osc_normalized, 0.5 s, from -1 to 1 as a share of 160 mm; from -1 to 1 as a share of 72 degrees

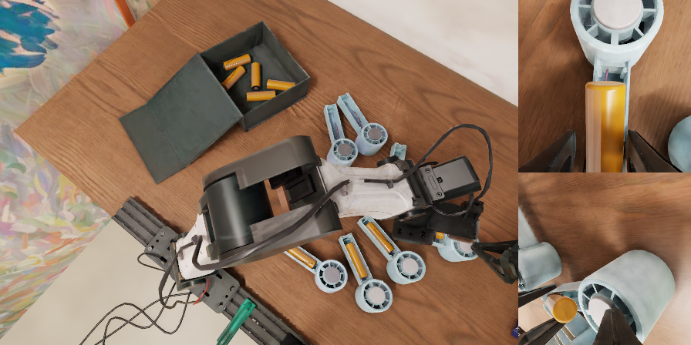R 365 -168 69, 12 64 -76, -15 -75 -65, 0. L 340 -67 55, 20 -51 -84, -94 -35 -1, 32. Camera 57 118 704, 26 21 -94, 61 -79 -1

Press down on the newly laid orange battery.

[-0.002, -0.002, -0.009, -0.001, -0.001, 0.000, 1.00, 0.029, -0.021, 0.190, -0.014, -0.024, 0.004, 0.52]
